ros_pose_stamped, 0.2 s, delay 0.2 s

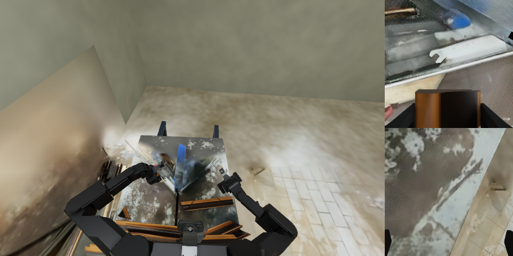R 449 -232 79, 59 0 -81, 48 -80 35, 99. L 439 229 109, 22 -35 -91, -85 -53 0, 55. Camera -65 0 1085, 70 1 -71, 4 -100 2
right_pose: {position: {x: 0.4493, y: -0.2325, z: 0.0790}, orientation: {x: 0.903, y: 0.298, z: 0.294, w: 0.096}}
right_gripper: {position: 0.0993}
left_pose: {position: {x: 0.4393, y: 0.2288, z: 0.1088}, orientation: {x: 0.856, y: -0.471, z: 0.186, w: 0.104}}
left_gripper: {position: 0.0546}

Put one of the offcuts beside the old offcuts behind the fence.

right_pose: {position: {x: 0.4493, y: -0.2325, z: 0.0790}, orientation: {x: 0.903, y: 0.298, z: 0.294, w: 0.097}}
left_pose: {position: {x: 0.5656, y: 0.2863, z: 0.1207}, orientation: {x: 0.945, y: -0.236, z: 0.220, w: 0.057}}
left_gripper: {position: 0.0365}
